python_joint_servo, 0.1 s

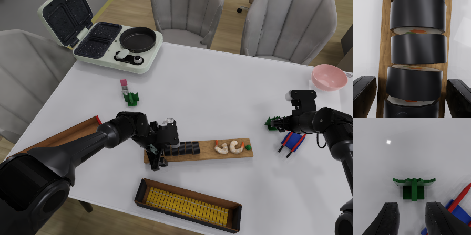R joints 0 124 -105 12 42 -20, 558 -258 83, 52 15 -84, 26 -96 0, 24. L joints -18 115 -78 -24 46 70, 391 108 34, 12 -32 -94, -96 -28 -3, 64. Camera 105 -3 695, 54 12 -83, 22 -97 0
right.servo_j([0.007, 2.156, -1.838, 0.203, 0.739, -0.357])
right.gripper.move(0.024)
left.servo_j([-0.314, 2.007, -1.355, -0.411, 0.803, 1.227])
left.gripper.move(0.064)

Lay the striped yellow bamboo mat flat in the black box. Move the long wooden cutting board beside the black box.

left.servo_j([-0.372, 2.058, -1.426, -0.449, 0.868, 1.311])
left.gripper.move(0.023)
